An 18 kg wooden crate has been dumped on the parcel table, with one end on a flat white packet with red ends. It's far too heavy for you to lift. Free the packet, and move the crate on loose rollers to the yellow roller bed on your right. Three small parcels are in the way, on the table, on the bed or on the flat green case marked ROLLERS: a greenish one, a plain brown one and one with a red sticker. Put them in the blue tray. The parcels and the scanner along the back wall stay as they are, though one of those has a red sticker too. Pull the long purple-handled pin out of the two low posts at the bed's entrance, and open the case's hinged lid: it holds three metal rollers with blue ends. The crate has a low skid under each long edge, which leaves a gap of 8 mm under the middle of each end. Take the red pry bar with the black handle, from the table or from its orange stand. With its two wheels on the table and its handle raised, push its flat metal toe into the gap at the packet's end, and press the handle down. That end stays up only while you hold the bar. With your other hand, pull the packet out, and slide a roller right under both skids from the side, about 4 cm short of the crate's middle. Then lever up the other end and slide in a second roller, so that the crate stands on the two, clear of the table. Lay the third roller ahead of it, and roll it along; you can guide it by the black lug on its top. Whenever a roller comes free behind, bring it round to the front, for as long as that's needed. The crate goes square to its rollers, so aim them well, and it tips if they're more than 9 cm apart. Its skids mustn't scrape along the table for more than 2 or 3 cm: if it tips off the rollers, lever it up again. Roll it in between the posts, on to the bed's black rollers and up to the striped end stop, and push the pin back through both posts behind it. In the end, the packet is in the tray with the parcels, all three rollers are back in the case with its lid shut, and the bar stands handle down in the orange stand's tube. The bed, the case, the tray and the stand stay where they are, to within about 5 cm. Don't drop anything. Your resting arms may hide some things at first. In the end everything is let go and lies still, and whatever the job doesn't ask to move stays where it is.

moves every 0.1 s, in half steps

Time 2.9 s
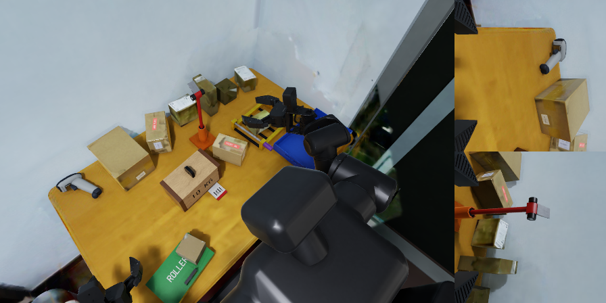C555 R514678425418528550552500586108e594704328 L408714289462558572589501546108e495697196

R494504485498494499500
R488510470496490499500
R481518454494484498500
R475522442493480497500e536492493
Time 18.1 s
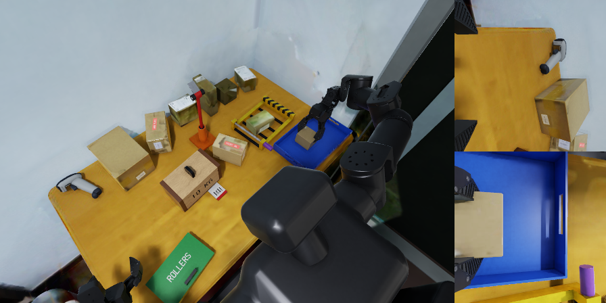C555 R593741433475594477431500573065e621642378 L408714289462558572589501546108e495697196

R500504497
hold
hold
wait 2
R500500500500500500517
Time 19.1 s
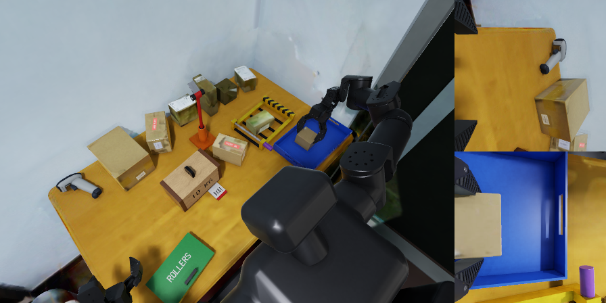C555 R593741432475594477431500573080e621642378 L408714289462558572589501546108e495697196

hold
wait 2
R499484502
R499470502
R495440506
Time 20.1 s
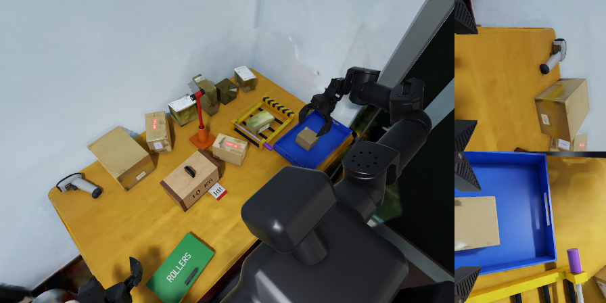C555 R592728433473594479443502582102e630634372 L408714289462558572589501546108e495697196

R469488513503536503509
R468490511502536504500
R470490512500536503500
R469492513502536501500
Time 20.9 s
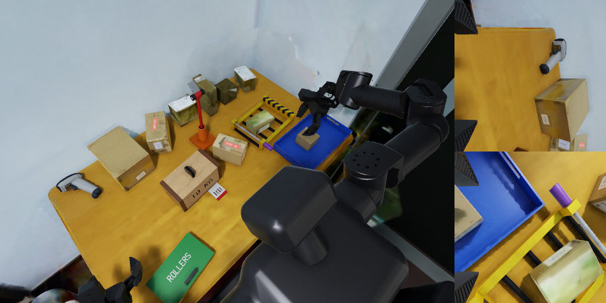C555 R582728438467594498497501600108e636629366 L408714289462558572589501546108e495697196

R466490514503536503500
R469488513502536504500
R469488513500536503500e494492508
R469490516502536501500e490494512
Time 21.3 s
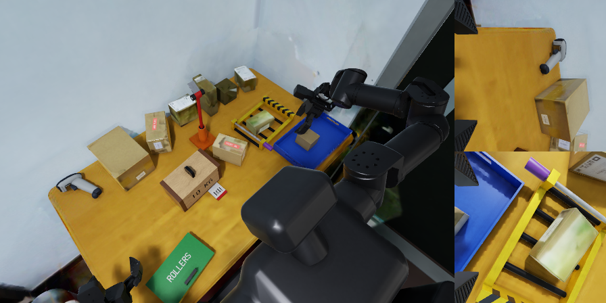C555 R578728441467594508526500597108e636628367 L408714289462558572589501546108e495697196

R468494511500534500500
R470496509500536500500
R465490515502536501500
R465488515500536503500
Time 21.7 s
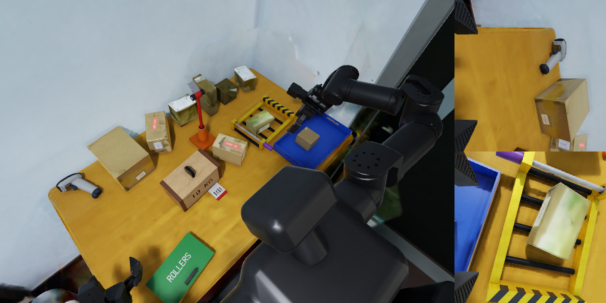C555 R573728442472595516552501586108e633630370 L408714289462558572589501546108e495697196

R465488518503536503500
R468490518503536503500
R467490515500536503500
R472492516502536501500
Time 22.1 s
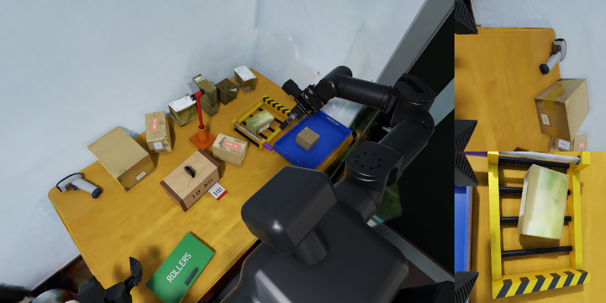C555 R568727445478594525574500568108e630631373 L408714289462558572589501546108e495697196

R469494516502536501500
R470496515500536503500
R472498513499536502500
R476500511500538500500
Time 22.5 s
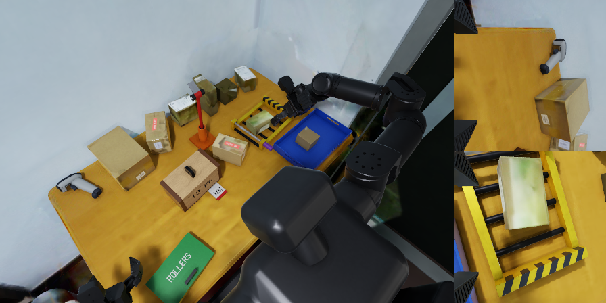C555 R563726448485594531590500544108e626633376 L408714289462558572589501546108e495697196

R474502510500538500500
R477504507500536500500
R475502508499536502500
R474504507499536502500
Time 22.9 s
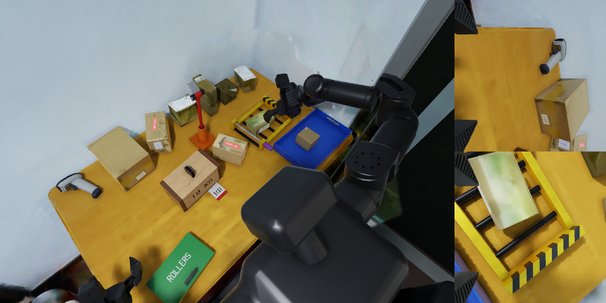C555 R559726450494594534599500517108e621635379 L408714289462558572589501546108e495697196

R472504509500536500500
R474504507500536500500
R472502506500536500500
R474502507499536502500
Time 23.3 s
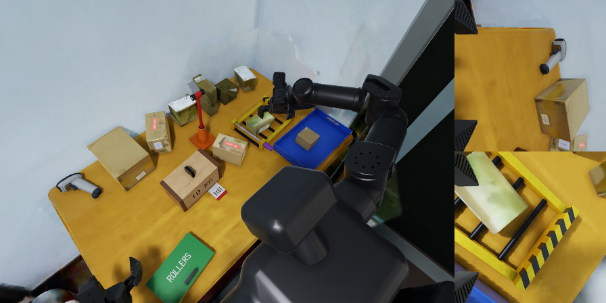C555 R554726452504594534599500489108e615639382 L408714289462558572589501546108e495697196

R471502507499536502500
R473500511500538500500e457530515
R468498511502536501500e455532515
R468500511500538503500
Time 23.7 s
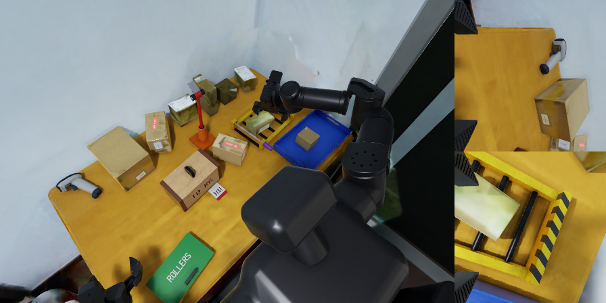C555 R550727454514594532592499461108e607644386 L408714289462558572589501546108e495697196

R470498509499538502500
R467496512500538503500
R469494513502534504500
R477494510500522503500
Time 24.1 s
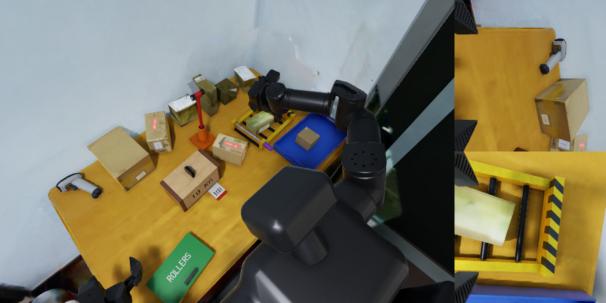C555 R546727456522594527579499439108e596648388 L408714289462558572589501546108e495697196

R481494508500518503500
R480492509502522501500
R477492510502522501500
R481494508502516504500e469490506
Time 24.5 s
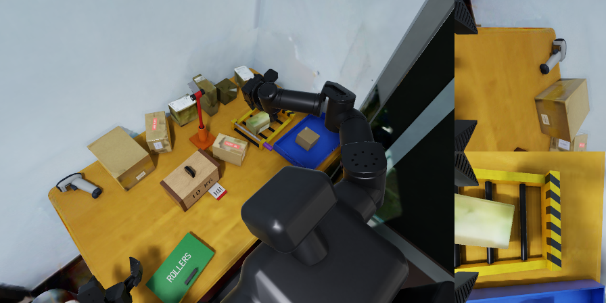C555 R543727457525594523570499428108e589649389 L408714289462558572589501546108e495697196

R485494509500516503500e469488506
R487494510501520498500
R486496504502514501500
R492498501
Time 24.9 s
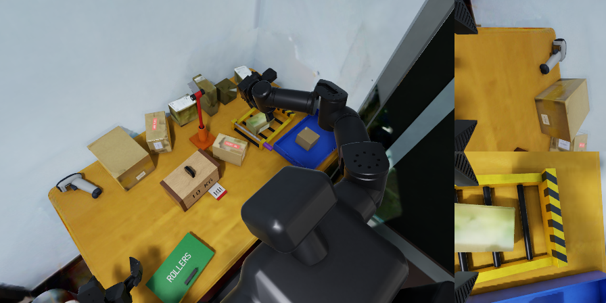C555 R541726458527594521562500421108e583649390 L408714289462558572589501546108e495697196

hold
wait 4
R497516500500502500500
R496532499500506500500
R499528494
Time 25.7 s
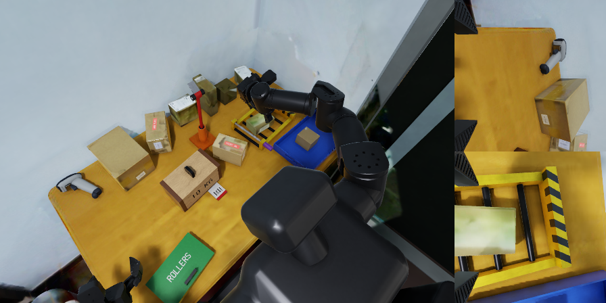C555 R541729458527594521560501420108e582650390 L408714289462558572589501546108e495697196

R501526496
R501526498
R501528496e489498501
R503524497e489494501
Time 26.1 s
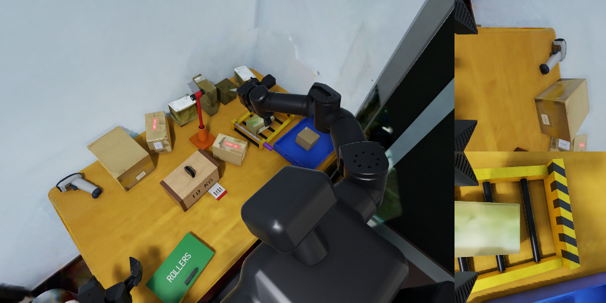C555 R541735457527594520559500420108e580651389 L408714289462558572589501546108e495697196

R502514501
R500512500
R501516498
R503518497
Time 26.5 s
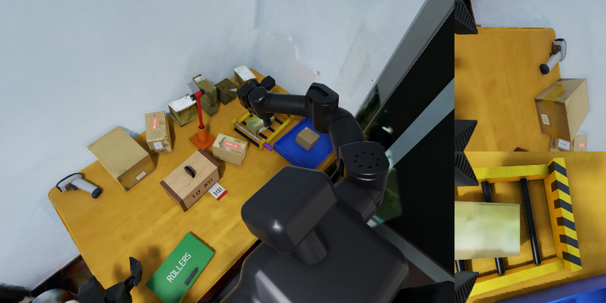C555 R541737458527594521559501420108e579651389 L408714289462558572589501546108e495697196

R503518497
R501512498498502499460
R501506498498502499460
R500504497500500500460
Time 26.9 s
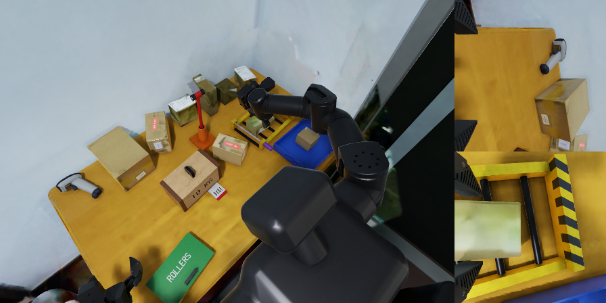C555 R541738458527594520559500419081e578652389 L408714289462558572589501546108e495697196

R500502497500498500460
R501504498500498500460
R501506498500500500460
R503506497500500500460
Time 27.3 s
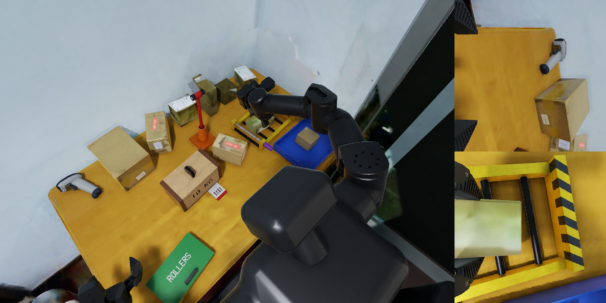C555 R540738458527594520559501419072e578651389 L408714289462558572589501546108e495697196

R503506497498500499460
R503506497
R503506497
R503506497
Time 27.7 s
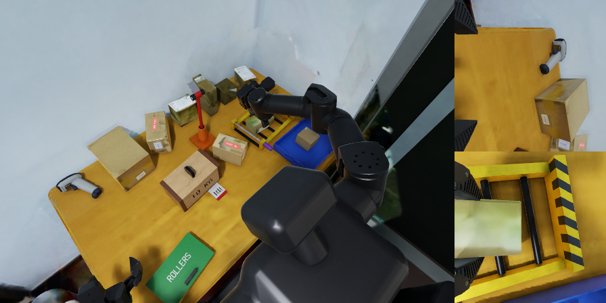C555 R540738458527594520559500419072e578651389 L408714289462558572589501546108e495697196

R503506497
R503506497
R503506497
R501506496
R501506496
R503490497
R503476497
R506448499
R510428500
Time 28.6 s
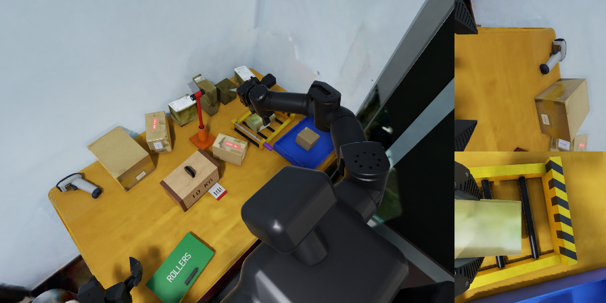C555 R542731457528594519559499419072e582649390 L408714289462558572589501546108e495697196

R532444498502498501490
R553468494502496501490
R568480488
R568482488500498500490
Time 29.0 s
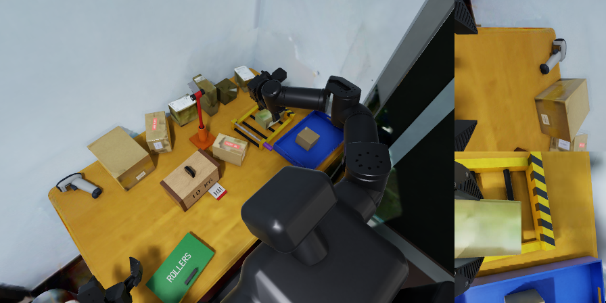C555 R553724455528594520560499420072e594644389 L408714289462558572589501546108e495697196

R567486487e568472488
R567486487502496501490e567472484
R570488487
R570492487
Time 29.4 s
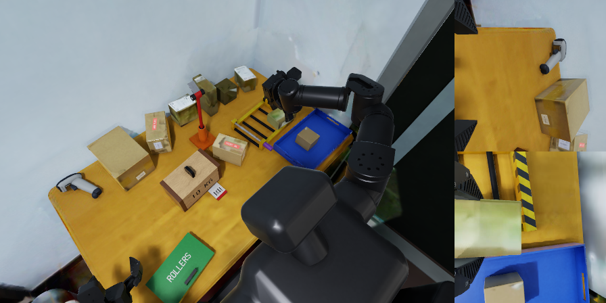C555 R566721453526594521561501421072e608639386 L408714289462558572589501546108e495697196

R570498487500498500490
R571502485498496499490
R572504484
R572504484
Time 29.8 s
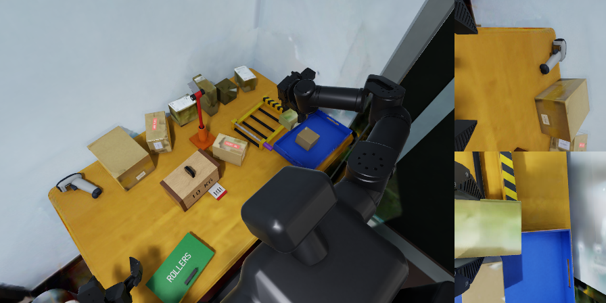C555 R580721451526594522563501422072e619636380 L408714289462558572589501546108e495697196

R573502482498498499490
R573502482500496500490
R572504484
R573504482498498499490
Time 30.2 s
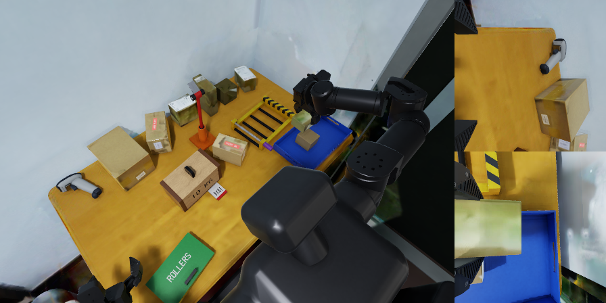C555 R594721448525594523565501424072e629633373 L408714289462558572589501546108e495697196

R572506484
R572506484500498497490
R573510482
R573510482498498499490
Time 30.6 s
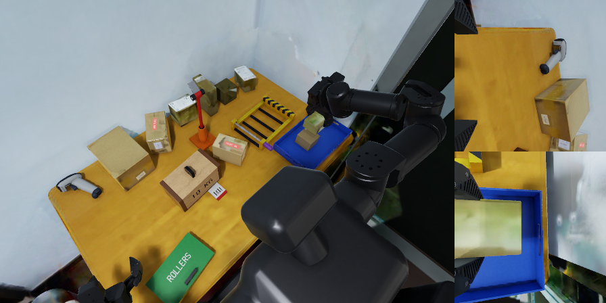C555 R608722445525594523566501425072e636630366 L408714289462558572589501546108e495697196

R573512482
R574514485498498499490
R567520484
R561526485
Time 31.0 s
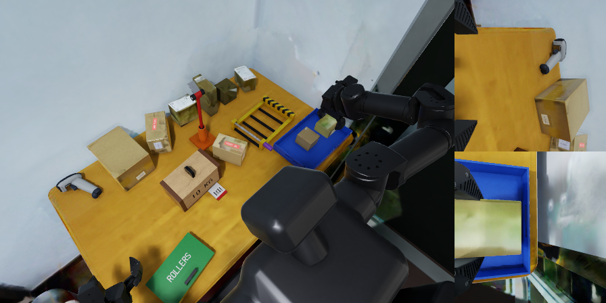C555 R621725443524594523567501426072e641628361 L408714289462558572589501546108e495697196

R539540490
R521546494
R508542493
R505534494
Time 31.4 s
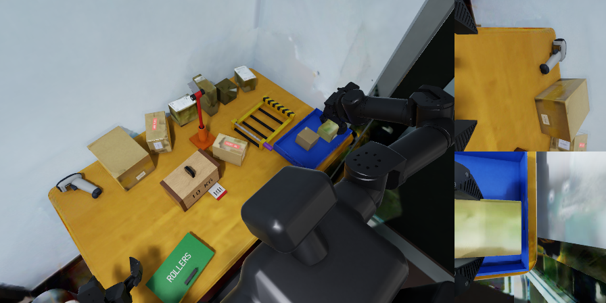C555 R625733442525594523567500426072e640629361 L408714289462558572589501546108e495697196

R504530495
R503526497
R503520497
R503518497
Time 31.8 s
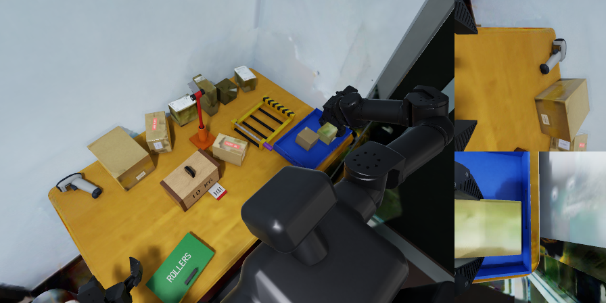C555 R625737442525594523567500426072e639630363 L408714289462558572589501546108e495697196

R503512497
R503512497
R501514498
R501518496
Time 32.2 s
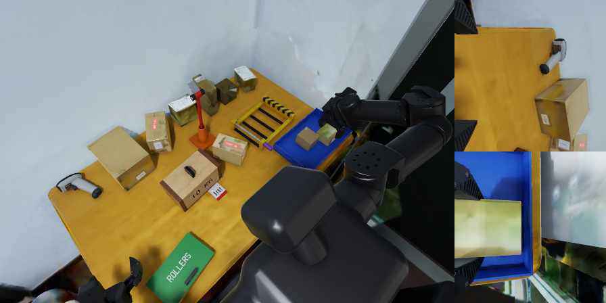C555 R625740442525594523567500426072e638630364 L408714289462558572589501546108e495697196

R503512497
R503506497
hold
R500502497
R500502497
R501502498
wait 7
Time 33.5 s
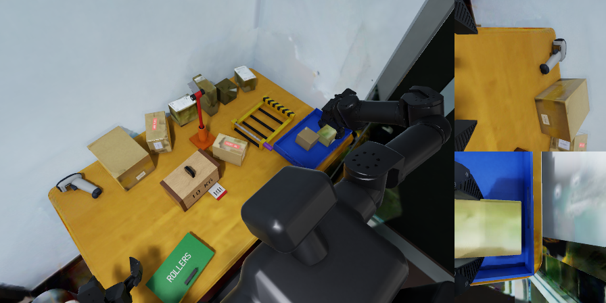C555 R625741442525594523567500426072e638630364 L408714289462558572589501546108e495697196

R500500500500498500517 L506500499502508504475
R500500500500498500517 L511502499507516508475
R501500498500500500514 L516510493507524511479
R503500500500500500507 L519512492508528512490
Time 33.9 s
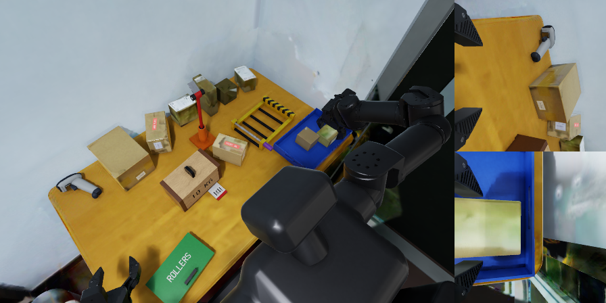C555 R625741442525594523568500426087e638630364 L411713290469551580594505533083e497694192

R503484500 L520514491510530513500e501466460
R503470500 L520514491510530513500e490470464
R497442507 L519518489507530513500
R491426508 L519514492508530512500
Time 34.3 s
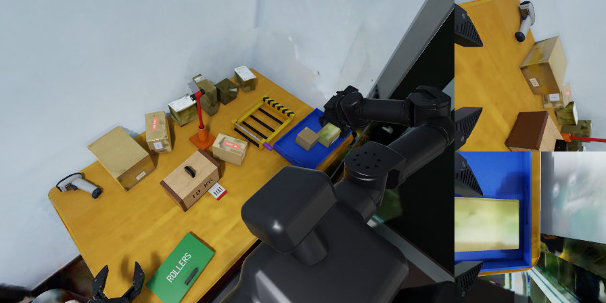C555 R626734440526594521568498426088e640629362 L415714289484541590598514511083e496690186

R493442512 L512512494505518507500
R469464506506488502519 L510508498507518508500
R447472496503478503519 L520504501512530514500
R431480490502472501515 L518508497510532516500
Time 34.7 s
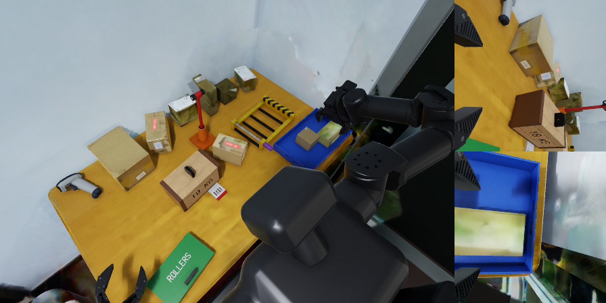C555 R619728440523594525575499434103e642627359 L419715289498535594597523493083e492690187

R430484495502470501507 L517510495509530515500
R426490489502468501500 L518508497509530515500
R428490491502468501500 L520508498507530516500
R426492489502468501500 L520506498503530518500
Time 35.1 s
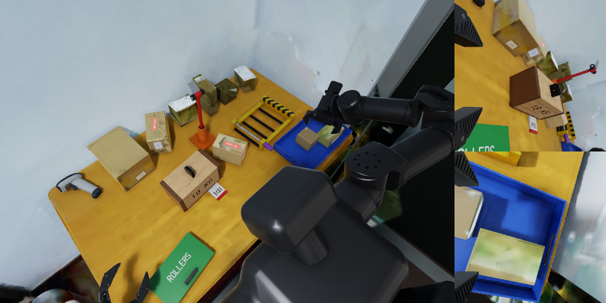C555 R605727437517594529588499453108e642627359 L424716288516531594589536473083e483692189

R427490492502470501500 L521506499499530520500
R425490488502470501500 L521506499495528522500
R426490489502468501500 L522508498494528521500
R426490489502468501500 L525508497492530522500
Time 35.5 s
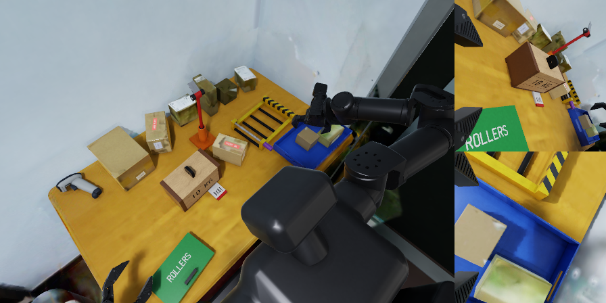C555 R591726434510594532596499473108e640627361 L430718287531537587575547453083e475691191

R427488492502468501500 L525508497491528524500
R425490491502468501500 L525506497491528524500
R425490491502468501500 L527504499494530523500
R425488488502468501500 L527504499494530523500
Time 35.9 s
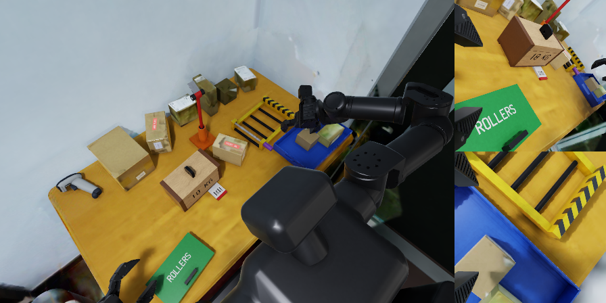C555 R577726431502594533600499496108e638628365 L435719287541548577554555437083e469689191

R425488491502470501500e481498523 L525506497491528524500
R424488493502470504500 L527504499491530524500
R426490489502468501500 L527504499493530525500
R428490488500468500500 L528506497493530525500e464472494
